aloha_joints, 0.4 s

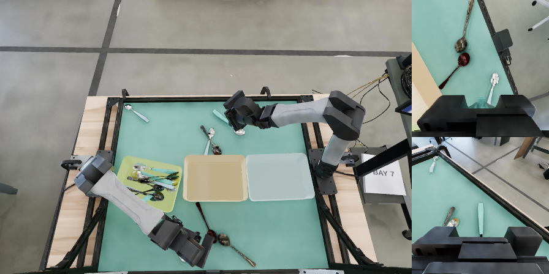R joints -32 102 56 -1 14 12, 223 -103 52, 51 48 -71, 70 -71 3, 36. L joints -33 124 104 -58 -3 -13, -258 124 88, -8 -19 -98, -92 40 0, 17. Camera -297 19 1019, 42 0 -91, -1 -100 -1
[-0.569, 2.169, 1.817, -1.014, -0.048, -0.230, 0.23, -0.555, 1.787, 0.983, -0.016, 0.240, 0.208, 0.49]

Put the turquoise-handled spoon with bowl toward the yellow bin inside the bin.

[-0.569, 2.175, 1.816, -1.015, -0.049, -0.230, 0.00, -0.577, 1.761, 0.974, -0.003, 0.213, 0.181, 0.49]
